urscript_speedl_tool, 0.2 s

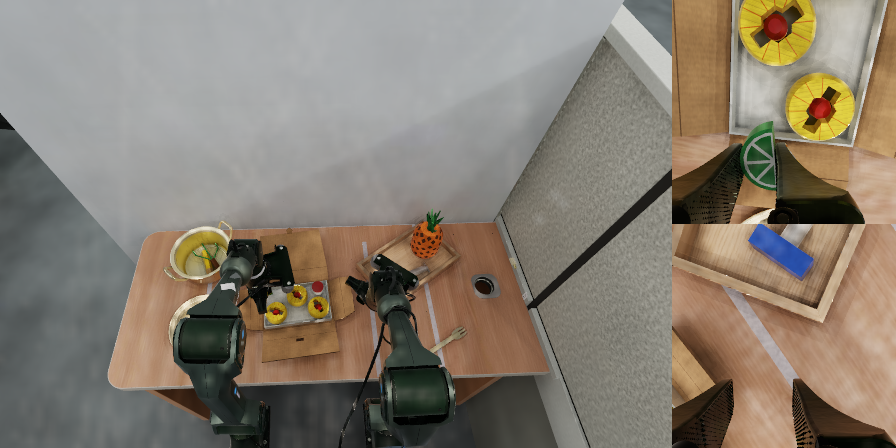R 97 921 383, -3 97 24, 84 16 -52, 35. L -187 929 421, 1 100 5, 26 4 -97, 20. Camera 1001, 0 83 56, 100 0 0

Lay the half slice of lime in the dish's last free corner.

speedl(in_tool([0.041, 0.138, -0.003, -0.14, -0.07, 0.29]), a=5) # right
rq_move(163) # right
speedl(in_tool([0.060, -0.018, 0.017, -0.02, 0.00, 0.25]), a=5) # left
rq_move(229) # left
